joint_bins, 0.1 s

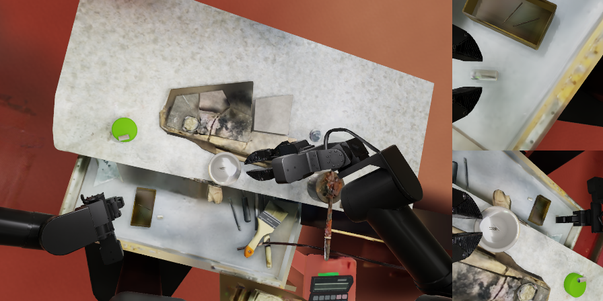R joints -83 -72 91 -121 -25 16 70, 331 -170 114, -22 45 -87, 89 45 0, 17. L joints -38 54 -110 -125 -58 31 -63, 134 159 -178, 0 0 -100, -48 88 0, 34. Camera 297 73 860, 8 -22 -97, 22 -95 23

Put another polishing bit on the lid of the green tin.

128 128 128 128 128 128 128 43 128 128 128 128 128 128 128 85
